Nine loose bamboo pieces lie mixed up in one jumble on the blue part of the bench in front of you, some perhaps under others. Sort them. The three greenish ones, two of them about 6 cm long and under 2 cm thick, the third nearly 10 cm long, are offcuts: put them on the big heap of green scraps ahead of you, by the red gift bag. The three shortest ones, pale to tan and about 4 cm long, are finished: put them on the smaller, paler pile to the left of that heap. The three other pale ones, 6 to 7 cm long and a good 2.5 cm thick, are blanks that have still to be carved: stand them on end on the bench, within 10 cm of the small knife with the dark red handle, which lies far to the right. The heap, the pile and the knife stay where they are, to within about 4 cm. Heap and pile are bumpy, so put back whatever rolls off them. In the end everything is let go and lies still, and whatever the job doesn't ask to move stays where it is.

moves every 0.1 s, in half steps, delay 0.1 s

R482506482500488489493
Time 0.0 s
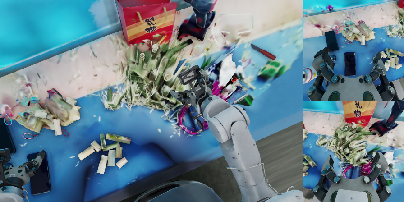C576 R526744329457558569586503551121e587741222 L391746267488560579598496518121e454737169

R465514464502476479493
R456514456504468476488
R458514456504468474491
R457512458504468476488
R456512456503468477492
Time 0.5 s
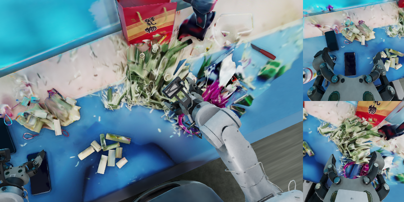C576 R516749318453566559569485571105e590740226 L391746267488560579598496518121e454737169

R458514456506468476488
R458514456507468477491
R456514456507468479488
R456516456505466478492
R458516456505466478488e502494542
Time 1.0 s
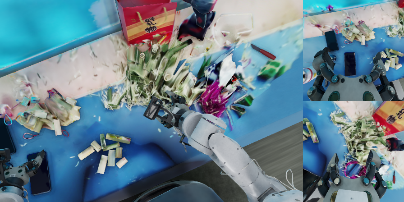C576 R505752306451573548540470587088e592740233 L391746267488560579598496518121e454737169

R457514458507468479491e499494543
R457516458509468478488
R455516457509466478492
R456516456509466478488
R454514455508468480491
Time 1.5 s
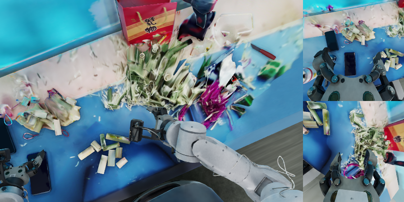C576 R495756296453579539510460591072e589739240 L391746267488560579598496518121e454737169

R452514454508468480488
R452514454510468480492
R452514454511468479488e462494534
R452514454511470479491e465482559
R451512456511470479490
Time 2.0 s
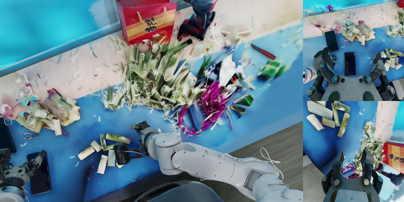C576 R484761284459585533476455586055e581737249 L391746267488560579598496518121e454737169

R456514460514468478494
R465512479520468474500
R458512470517470475500e418398609
R454504470519468475500e401400580
R451502467516468476500
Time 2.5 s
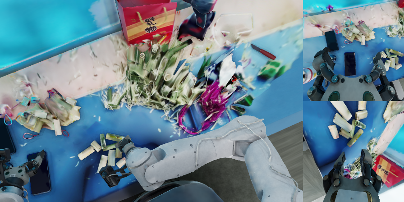C576 R472766270470590531442457569048e564716277 L391746267488560579598496518121e454737169

R450500464514470476500
R452504458513470475500e393426507
R451504462514470476500
R450508459513470475500
R455512457509472478500
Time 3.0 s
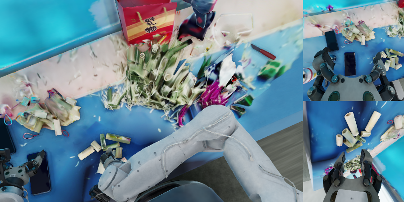C576 R462769260483593533418468547048e541701279 L391746267488560579598496518121e454737169

R462510467508478482500
R470512472506484485500e438456472
R480504485505490493500e456452486
R483500495507490494500
R486504492504492491500
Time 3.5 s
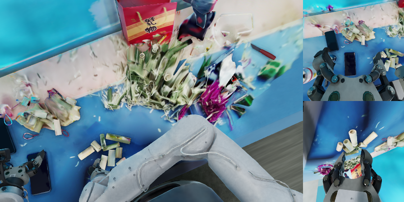C576 R455771254489593536409476533048e527693273 L391746267488560579598496518121e454737169

R485506485501492492500e465468479
R488506486502492494500e468462482
R488500497506492496500
R490502494502494494500
R489504491500494494500
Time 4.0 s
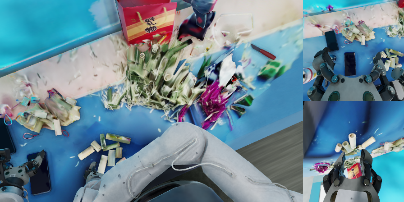C576 R453772251492593536405481527048e521688268 L391746267488560579598496518121e454737169

R489504489502494494500e478482480
R495504491e484482487
R496498500
hold
hold
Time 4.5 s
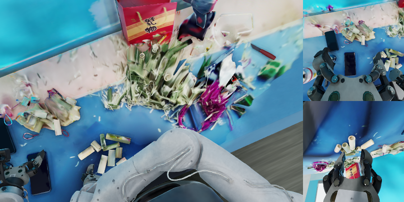C576 R452773250493593537404484524048e518687265 L391746267488560579598496518121e454737169

hold
R498524506
R499550513
R504560512
R503558508
R500546504
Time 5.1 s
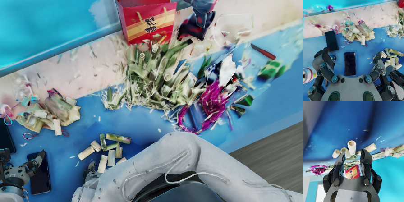C576 R451783252493593537404483524048e518691264 L391746267488560579598496518121e454737169

R500536504e510536491
R500520500498498499460e510528498
R506510496496502498460
R502502501498502499466
R501500503500500500475
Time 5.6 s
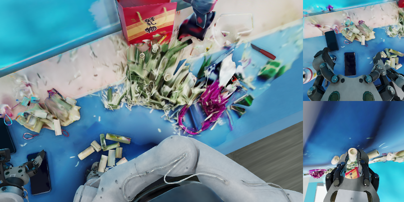C576 R451787252493593536404484524026e519696262 L391746267488560579598496518121e454737169

R501500503500500500476
R502500501500500500476
R501478503
R501456503
R498432504
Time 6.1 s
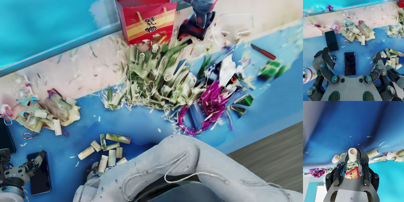C576 R451783252493593536404484524026e519694263 L391746267488560579598496518121e454737169

R498420504
R498448506
R498482506
R503500503
hold
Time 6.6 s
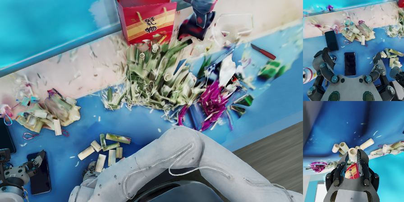C576 R451774252493593536404484524026e521689268 L391746267488560579598496518121e454737169

hold
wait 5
R529470525500512511490
R560440549502526520490
R565442562502528520490
R556458552501522518490e554442557
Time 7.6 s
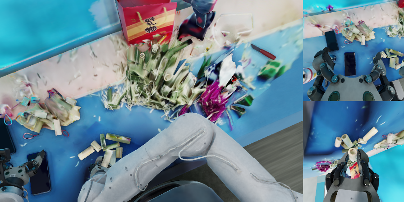C576 R460765259488592538411473537026e528685277 L391746267488560579598496518121e454737169

R551466545502520516490e544436544
R552474552504518517490
R555486549503522519490
R553494544500520515490e549466529
R552498541500520515490e548460526
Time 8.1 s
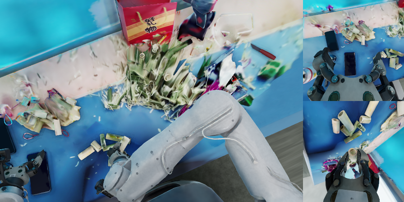C576 R473761269482589541425460552026e543676288 L391746267488560579598496518121e454737169

R555496551503522519490
R551500543500518515490
R554502542498518514490
R554500547499522519490e560474517
R553500544500520515490e553472513
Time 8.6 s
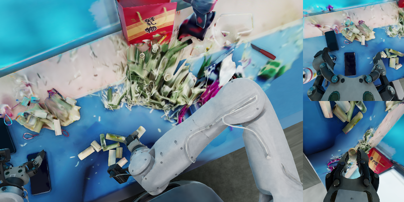C576 R485760280475586545443449565026e557672294 L391746267488560579598496518121e454737169

R552498546503520514490
R555500545499522519490
R554502542498520516490
R555500545499520517490
R555498545499522519490
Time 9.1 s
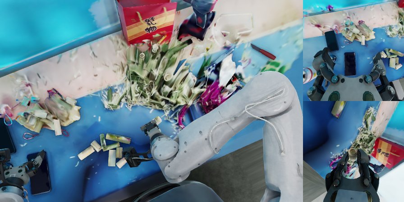C576 R496760290472582550461443572026e572669296 L391746267488560579598496518121e454737169

R555500540498522514490
R554500542499522517490
R557500545499522519490
R556502543498522514490
R553500544499522517490
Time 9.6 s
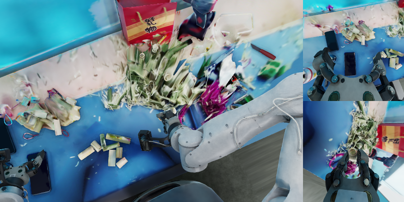C576 R511760302469578555487439578026e593671293 L391746267488560579598496518121e454737169

R555500545500522520490
R557502541499522517490
R555502540498522516490e574518464
R558500544499522519490
R554502542499522517490
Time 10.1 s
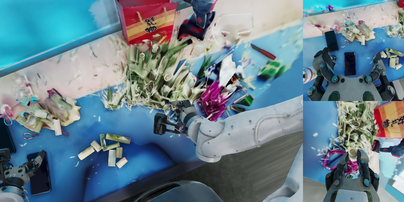C576 R523759312466573560512440579026e610673286 L391746267488560579598496518121e454737169

R558502544500522515490
R559502546501524518490
R556500543502524516490
R554502542500522515490
R557500545500522520490
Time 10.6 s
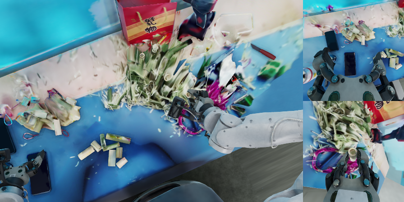C576 R535759322468568566535443575026e623676277 L391746267488560579598496518121e454737169

R555500545502522516490e538512460
R558500544502522516490
R558500544502524520490
R557502541502522516490
R552500541502520516490
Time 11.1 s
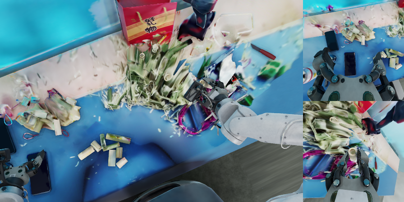C576 R547759332470562573556450566026e630677269 L391746267488560579598496518121e454737169

R557498545503522519490
R554500542505520515490
R555500540505520515490
R557500545505522519490
R554500542504520517490
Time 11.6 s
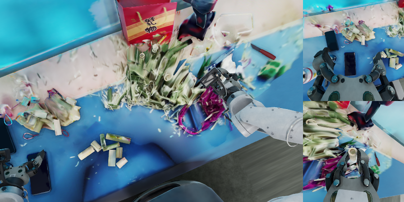C576 R561759343474555580576460552026e633677265 L391746267488560579598496518121e454737169

R553500539505520515490
R556498543505522519490
R551500539505518515490
R551500539505518515490
R555500545507520520490
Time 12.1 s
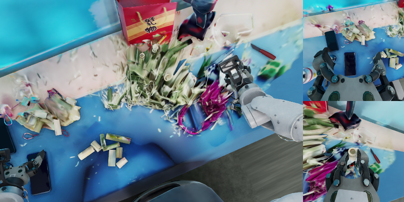C576 R574759353480549585589472536026e634678264 L391746267488560579598496518121e454737169

R548500540506518518490
R547508537506516516490
R547512543507518520490
R547514539506516516490
R541518537506514516490e489522511
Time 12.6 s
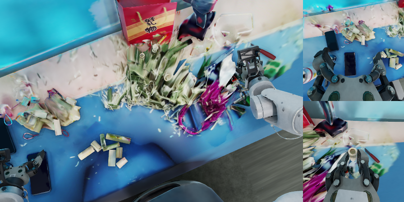C576 R587760363487541590597487520026e632680265 L391746267488560579598496518121e454737169

R544528540508516518490e483530515
R544532534506514516490
R530538528502510510490
R518534525503506508490
R509528521504504506490
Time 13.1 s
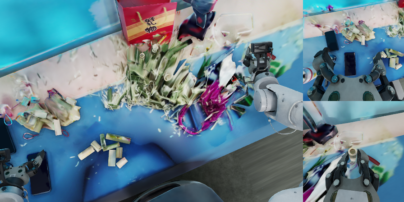C576 R596767372492535593600500509025e628685269 L391746267488560579598496518121e454737169

R510524517500504504490
R504514512
R499514508
R498516506
R496516505
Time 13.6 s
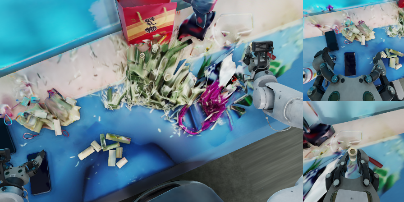C576 R598772374493535593600502507025e625689272 L391746267488560579598496518121e454737169

R498514504
R497514503
R498514504
R497512503
R497506501
